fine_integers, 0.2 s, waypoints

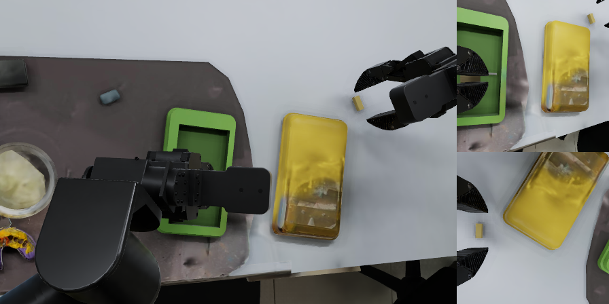R 397 -263 55, -10 22 -97, 90 43 0, 46. L 266 10 75, -3 -50 -87, -100 5 0, 8. Camera 284 191 858, 4 -27 -96, 0 -96 27
39667,-26322,5511,-15686,-24734,-1946,4599,26609,955,7536,18722,-19708,4998,766

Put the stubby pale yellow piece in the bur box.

39904,-26729,5302,-15632,-24799,-1953,4674,25503,261,7247,18566,-19837,4964,0
